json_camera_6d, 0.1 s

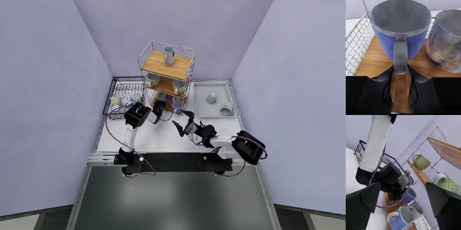R 32 13 801, -87 -48 -11, 49 -81 -31, 91. L -78 -136 1107, 19 -80 57, 98 17 -9, 15. Camera 956, -1 -50 -87
{"right": {"position": [0.032, 0.013, 0.801], "rotation": [-0.058, 0.328, -0.943, 0.488, -0.815, -0.313], "gripper": 0.091}, "left": {"position": [-0.078, -0.136, 1.107], "rotation": [0.023, -0.579, -0.815, 0.981, 0.169, -0.092], "gripper": 0.015}}

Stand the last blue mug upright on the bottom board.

{"right": {"position": [0.032, 0.013, 0.801], "rotation": [-0.059, 0.327, -0.943, 0.487, -0.816, -0.313], "gripper": 0.091}, "left": {"position": [-0.080, -0.142, 1.118], "rotation": [0.015, -0.613, -0.790, 0.979, 0.169, -0.112], "gripper": 0.000}}
